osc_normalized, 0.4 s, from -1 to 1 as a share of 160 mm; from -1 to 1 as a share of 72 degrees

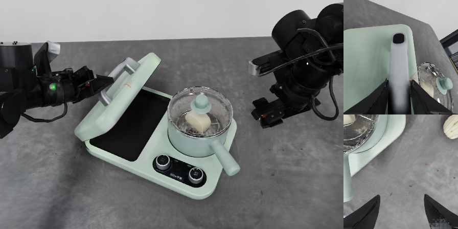R 288 -211 191, 12 6 -99, 42 -91 0, 50. L 382 150 220, 58 -70 -41, -34 -67 65, 23. Camera -40 17 629, 62 -2 -78, -3 -100 0

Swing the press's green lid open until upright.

[0.000, 0.000, 0.000, 0.000, 0.000, 0.000, -0.10, 0.125, 0.243, 0.059, -0.136, 0.069, 0.001, 0.60]
